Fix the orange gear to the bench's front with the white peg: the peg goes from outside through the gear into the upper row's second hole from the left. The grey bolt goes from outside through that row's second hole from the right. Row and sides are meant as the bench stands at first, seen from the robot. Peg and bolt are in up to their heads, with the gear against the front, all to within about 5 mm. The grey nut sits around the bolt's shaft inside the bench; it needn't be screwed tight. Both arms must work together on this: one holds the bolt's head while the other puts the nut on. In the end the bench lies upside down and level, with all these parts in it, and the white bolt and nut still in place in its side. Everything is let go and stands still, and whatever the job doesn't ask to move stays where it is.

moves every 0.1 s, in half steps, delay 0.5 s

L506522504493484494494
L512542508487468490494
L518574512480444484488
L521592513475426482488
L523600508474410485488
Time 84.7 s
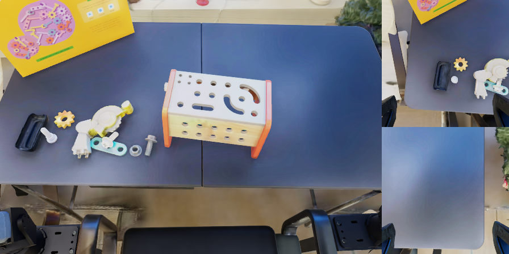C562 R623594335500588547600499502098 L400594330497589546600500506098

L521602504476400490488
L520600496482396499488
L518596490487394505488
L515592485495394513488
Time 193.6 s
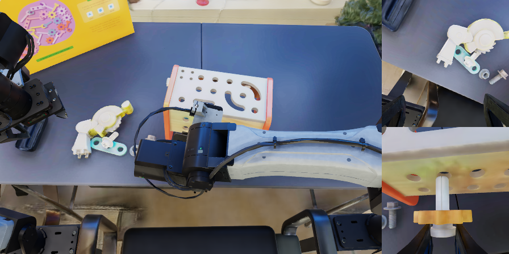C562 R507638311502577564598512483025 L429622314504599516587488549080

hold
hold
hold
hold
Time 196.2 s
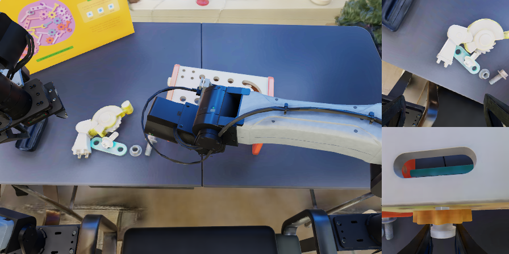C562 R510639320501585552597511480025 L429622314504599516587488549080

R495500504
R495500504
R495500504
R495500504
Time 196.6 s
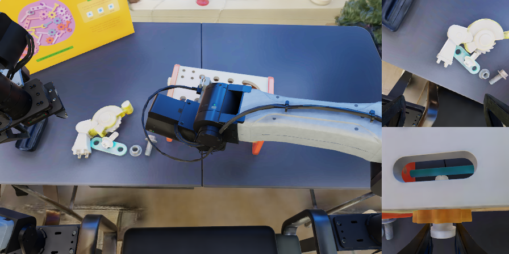C562 R510639321500586551597511481025 L429622314504599516587488549080

R495500504
R495500504
R495500504
R497500503
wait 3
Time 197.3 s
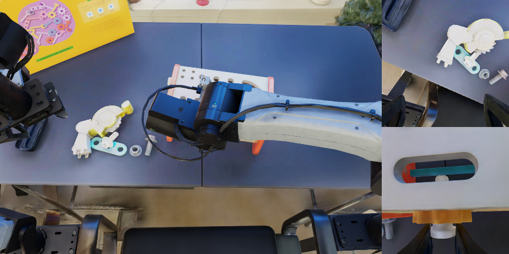C562 R510639321500586551598511481025 L429622314504599516587488549080

R499500503502500499521
R499500503502500499521
R501500502502500499516
hold
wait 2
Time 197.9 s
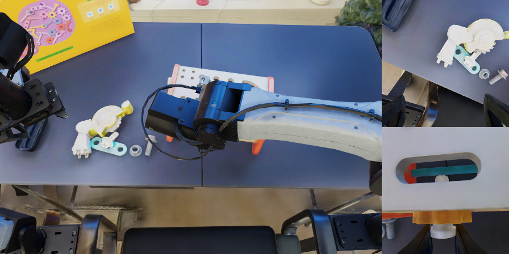C562 R509639321500586551597512481027 L429622314504599516587488549080

hold
hold
R503492486
R502488473503502497500
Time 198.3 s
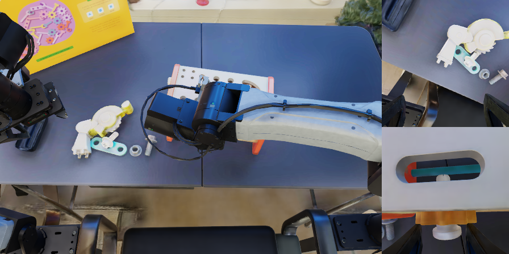C562 R509639321500586551597512481045 L429622314504599516587488549080

R527492461510504494500
R542498445516506491500
R584520441531508485500
R611524449543510484500
R637536469554508484500
R637544486564504488500
R623542505559502491500
R604536520554498495500
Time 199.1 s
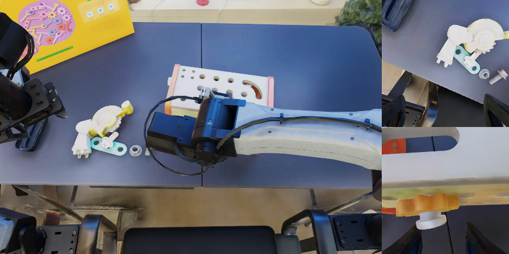C562 R514642316507582557598504482045 L429622314504599516587488549080

R568518532539498501500
R548504536526498500500
R525494533513498501500
R521492530506498498500
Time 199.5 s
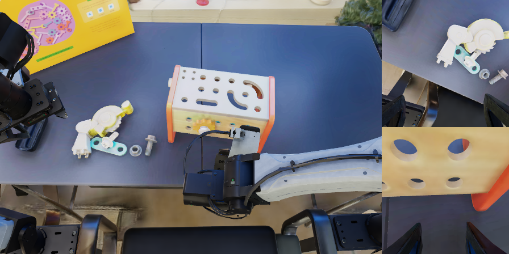C562 R535653310517563576598495482045 L429622314504599516587488549080

R515492520
R514492512
R512492504
R511492500
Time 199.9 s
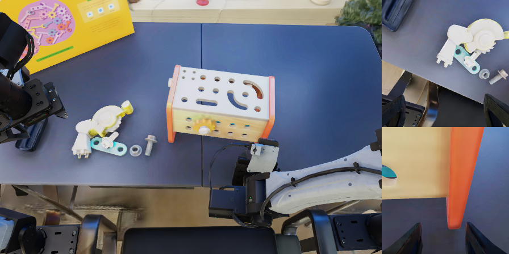C562 R545660315516546587598499482045 L429622314504599516587488549080

R507492497
R507492497
R507490497
R507490497
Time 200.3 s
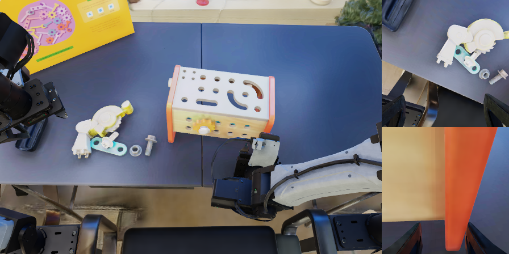C562 R547661319516544588598498483045 L429622314504599516587488549080

R506494498
R504500498
R504504498
R502504499
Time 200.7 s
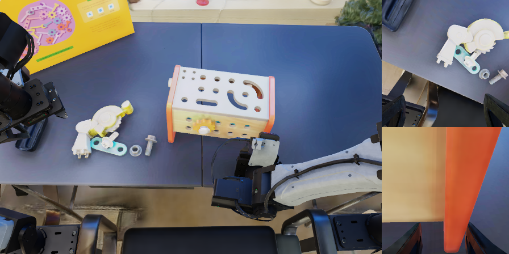C562 R547661319516544588599497483045 L429622314504599516587488549080

hold
hold
hold
hold
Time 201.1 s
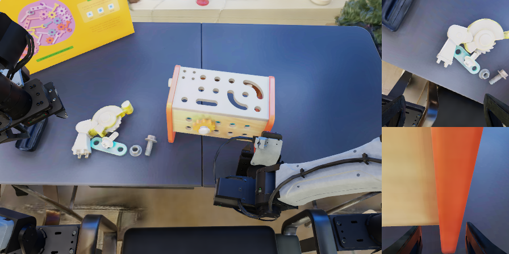C562 R547659319516544589599498483045 L429622314504599516587488549080

hold
R500500500500500500493
R500500500500500500493
R500498500500500500486
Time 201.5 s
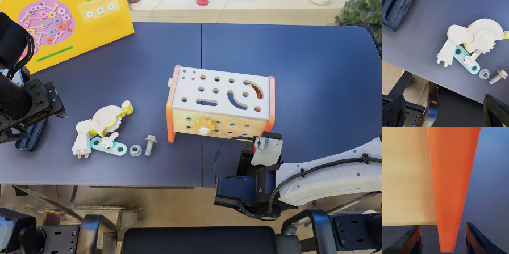C562 R548660319516545588599498483045 L429622314504599516587488549080

R500498500500500500486
R500500500500500500486
R500500500500500500486
R500500500500500500487
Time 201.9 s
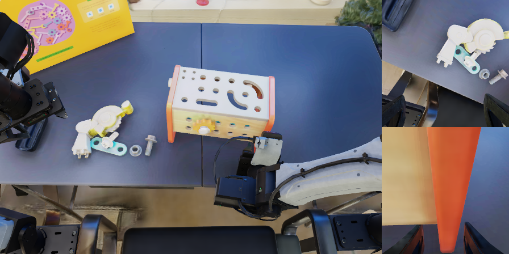C562 R548660319516545588599498483038 L429622314504599516587488549080

R497500499500500500490
R497500499500500500492
R497500499500500500495
R497500499500500500495
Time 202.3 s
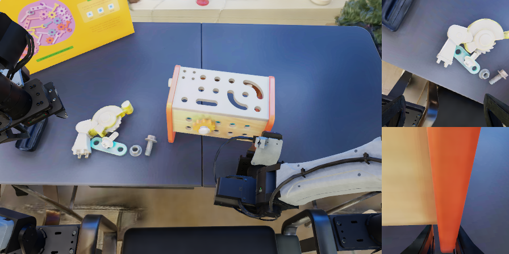C562 R548660319516545588599498483016 L429622314504599516587488549080

hold
hold
hold
hold
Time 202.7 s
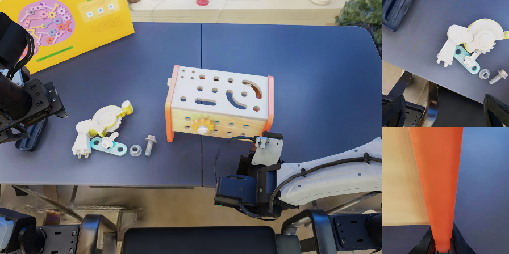C562 R548660319516545588599498483013 L429622314504599516587488549080

R498486505488500503490
R499472509476500504490
R500452515459498506490
R501440523447498509490
R502434532441496509490
R502432536437494509490
R502434540437492509490
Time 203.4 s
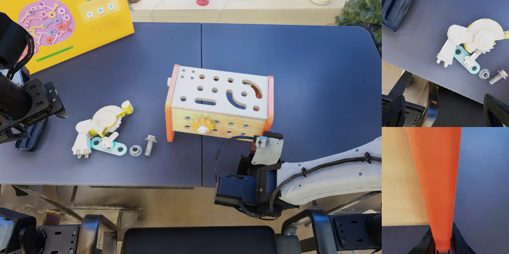C562 R548659319516547587598499483013 L429622314504599516587488549080

R501438543436490512490
R501446549436488512490
R500450552437488511490
R492464553444486512490
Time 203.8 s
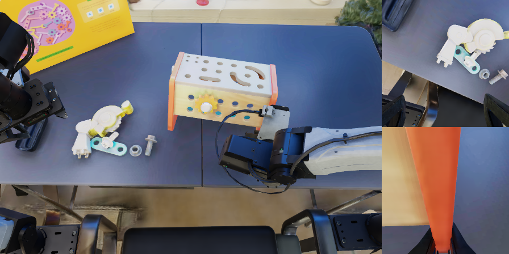C562 R549649323515571569598499481013 L429622314504599516587488549080

R490474550451486512490
R488484538463486511490
R485492526473486509490
R486500512485488506490
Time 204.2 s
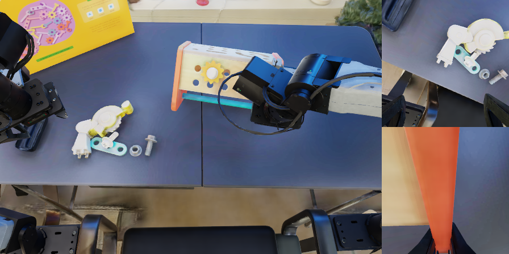C562 R551638331510592538598497480013 L429622314504599516587488549080

R483504505493490503490
R485506500496490502490
R487504501498490501490
R489504500498490501490
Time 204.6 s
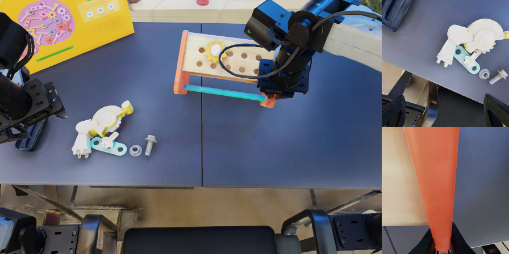C562 R553632339505599514598497481013 L429622314504599516587488549080

R489504500498492501490
R491504499498492501490
R493504499
R495504498
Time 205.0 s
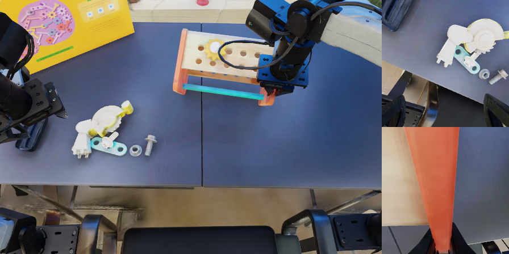C562 R553632340504599510598498482013 L429622314504599516587488549080

R497504497
R497504497
R499504498
R499504498
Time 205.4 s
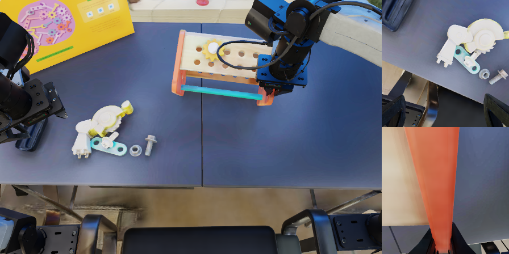C562 R552632341503600509599498484013 L429622314504599516587488549080

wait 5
R503502501499500498509
R502502504501500497500
R504496514507500497500
R506490526514502496500
R510484544523502497500
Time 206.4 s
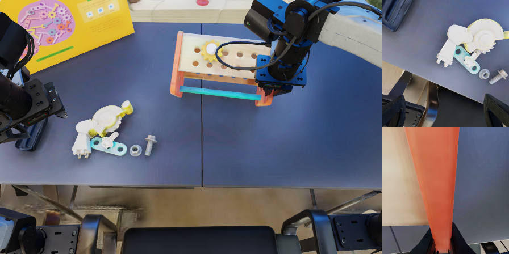C562 R551632340503600509599499485013 L429622314504599516587488549080

R513478562533504495500
R516474574539506495500
R522472578541508494500
R528474577541510494500
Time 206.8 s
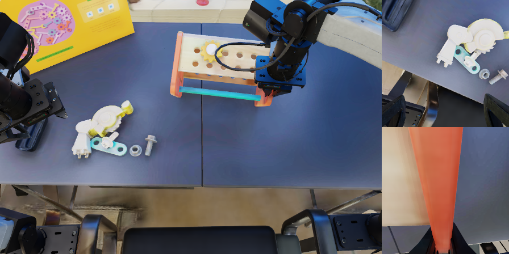C562 R551632340503600509599498487013 L429622314504599516587488549080

R533480573538512493500
R538486560531510491500
R537490547525510492500
R536492528517508493500
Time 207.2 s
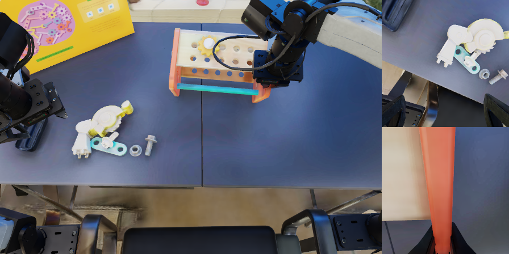C562 R550631349504597525599498489013 L429622314504599516587488549080

R536492524515508494500
R535494522514506496500
R534494520514506496500
R532494515511506495500
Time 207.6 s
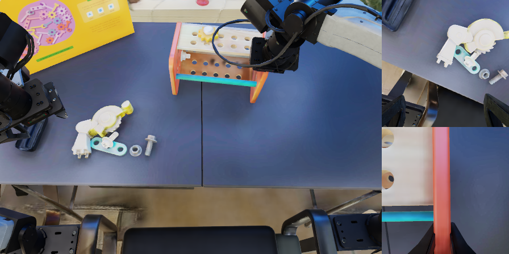C562 R551629360506591542599499487013 L429622314504599516587488549080

R531490513509506496500
R531490517511506495500
R530490515511506495500
R530492514509506496500
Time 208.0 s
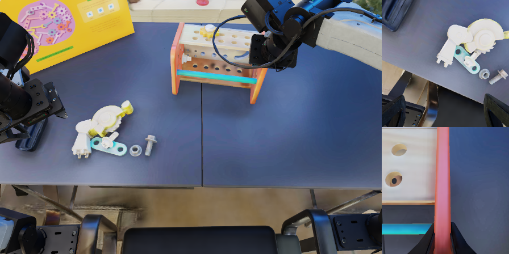C562 R552630365508587549599499486014 L429622314504599516587488549080

R530492514508508499500
R531492511508508499500
R527492508506508500500
R528492506504508498500
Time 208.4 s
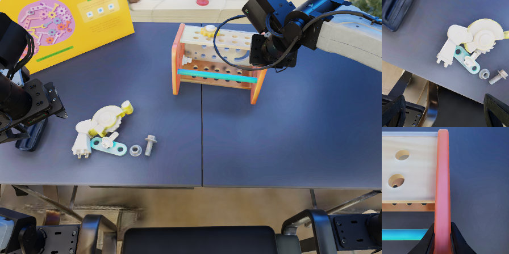C562 R552630367508584553599498487013 L429622314504599516587488549080

R528492506504508498500
R528492506504508498500
R528492506504508498500
R526492506504508498500
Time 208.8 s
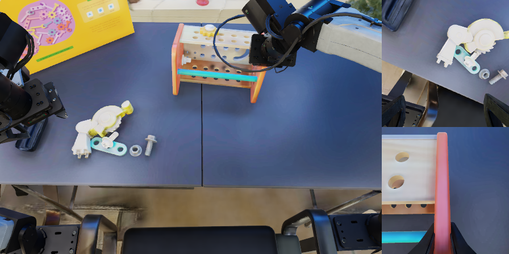C562 R552630368508583555599498488013 L429622314504599516587488549080

R524492505504508498500
R521492504502508499500
R515492505502506499500
R510492502
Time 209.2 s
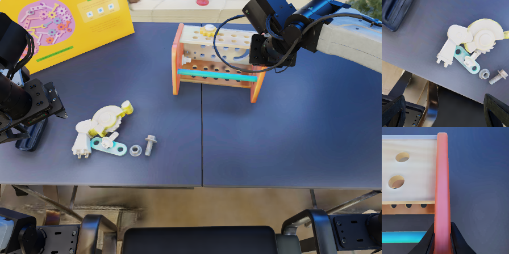C562 R552630368508583556599498488013 L429622314504599516587488549080

R508492503
R505492502
R503492501
R501492502
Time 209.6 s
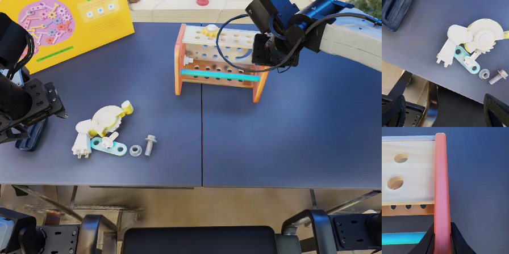C562 R554630368509583555599498487013 L429622314504599516587488549080

R498492501
R498492501
R498494501
R496492502
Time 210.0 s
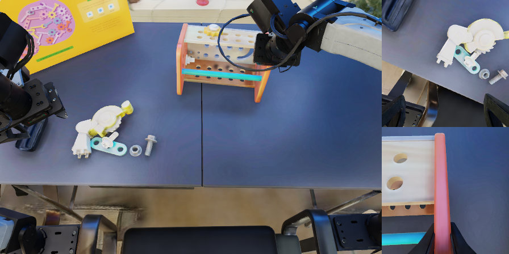C562 R555630369511583555599497486014 L429622314504599516587488549080

R496494502
R496494502
R496494502
R496494502503500501532
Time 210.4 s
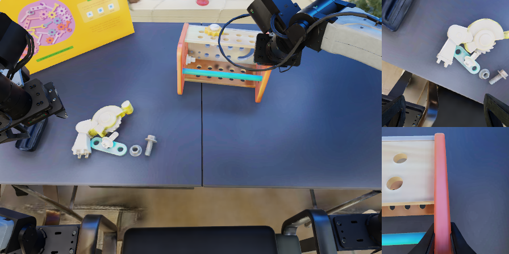C562 R556630368511583555599497485014 L429622314504599516587488549080

R496494502503500501532
R491498499500498504515
R486504497496496506500
R486508497496494506500
R486508497496494506500
R488506496495496504500
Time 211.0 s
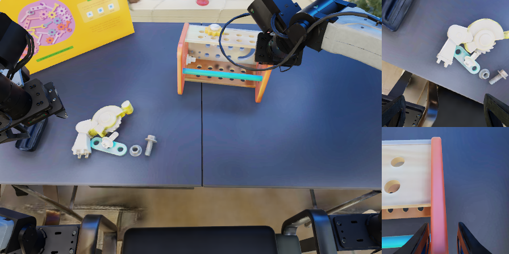C562 R557629369513581557598495483037 L429622314504599516587488549080

R490506498
R490486487
R492470475
R483450464505502502500
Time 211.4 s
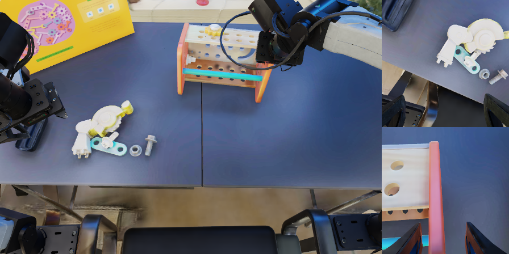C562 R557629369513581557598496483045 L429622314504599516587488549080

R467432453512506508500
R441430453527516519500
R427438461541526526500
R415470477553540539500
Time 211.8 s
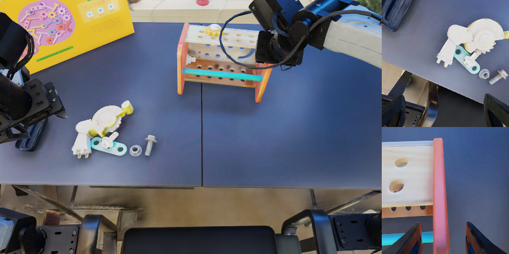C562 R556628368512582555599497484045 L429622314504599516587488549080

R413500489556550546500
R430536494554556551500
R442556501552556556500
R461580495547556556500
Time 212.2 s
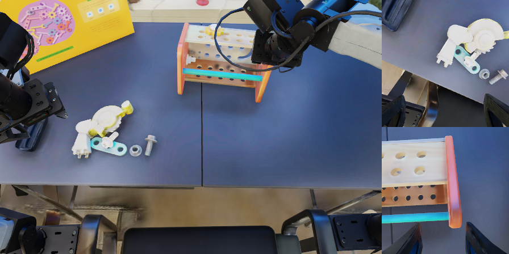C562 R549619361507579560598504483045 L429622314504599516587488549080

R472594484543552556500
R485598474539550557500
R495596467535546559500
R511600474533542558500
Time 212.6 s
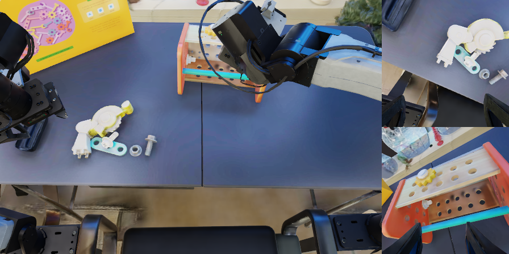C562 R529613360496556583585545473045 L429622314504599516587488549080

R523608482530540557500
R536616498524534546500
R541622509518528538500
R542610523509522522500
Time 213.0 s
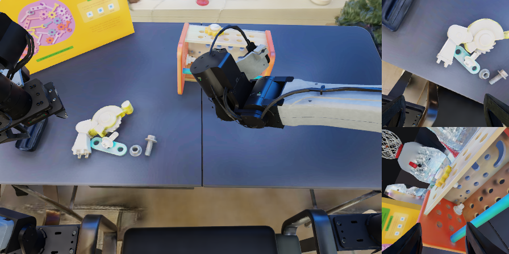C562 R520621358498532595552582474045 L429622314504599516587488549080

R541596535504516509500
R540574548500512500500
R532564550497508493500
R519556540493502488500
